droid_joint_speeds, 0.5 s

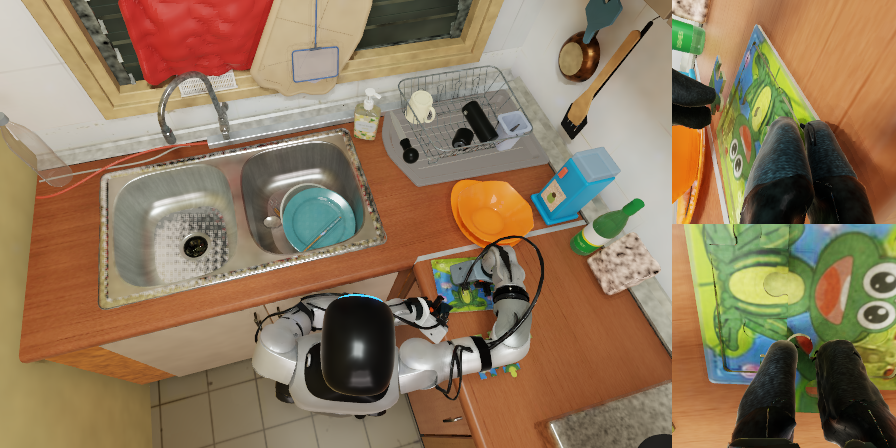R joints -69 -90 77 20 6 -15 78, 251 -335 39, 0 -1 -100, 98 18 -1, 12. L joints -56 -17 -79 21 17 25 -13, 186 -262 13, 22 -88 -43, -47 29 -83, 0. Camera -118 26 1010, 47 2 -88, 7 -100 2

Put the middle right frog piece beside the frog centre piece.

[0.19, -0.44, 0.10, -0.06, 0.03, -0.48, -0.25, 0.93, 0.00, 0.00, 0.00, 0.00, 0.00, 0.00, 0.00, 1.00]
